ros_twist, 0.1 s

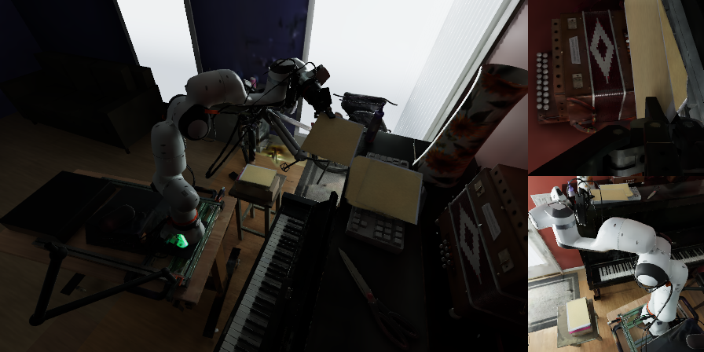R 193 -575 690, -84 -52 -16, 14 7 -99, 4. Camera -556 -518 1102, 69 17 -70, 23 -97 0

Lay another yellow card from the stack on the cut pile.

twist: {linear: {x: -0.054, y: -0.073, z: -0.001}, angular: {x: 0.00, y: 0.00, z: 0.00}}
gripper: {position: 0.000}
